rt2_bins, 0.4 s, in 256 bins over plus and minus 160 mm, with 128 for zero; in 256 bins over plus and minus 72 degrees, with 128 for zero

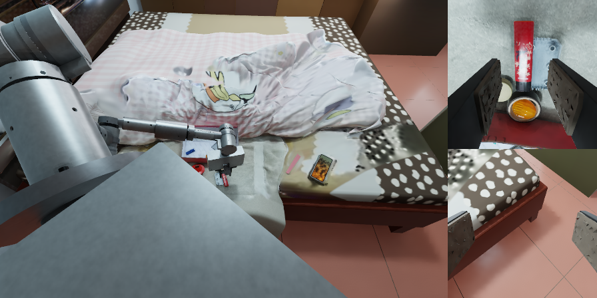R 729 -409 272, 74 -1 -68, -1 -100 0, 78. L 443 377 65, -1 1 -100, -82 57 1, 36. Base. Head 42 53. Camera 68 41 914, 45 41 -80, 67 -74 0

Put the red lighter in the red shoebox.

0 128 128 128 128 128 128 0 128 127 104 127 127 127 138 128 128 128 128 128
